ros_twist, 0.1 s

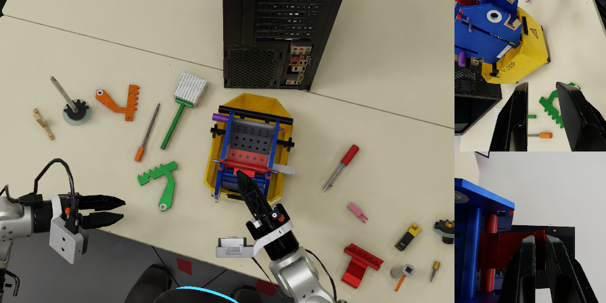R 278 10 234, 66 73 16, -20 -3 98, 8. L 185 194 161, 43 -79 -43, -66 4 -75, 24. Camera 81 -28 942, 31 10 -95, 30 -96 0

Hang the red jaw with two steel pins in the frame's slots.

right_twist: {linear: {x: -0.008, y: 0.000, z: -0.033}, angular: {x: 0.01, y: -0.13, z: 0.00}}
right_gripper: {position: 0.000}
left_twist: {linear: {x: 0.000, y: 0.000, z: 0.000}, angular: {x: 0.00, y: 0.00, z: 0.00}}
left_gripper: {position: 0.024}
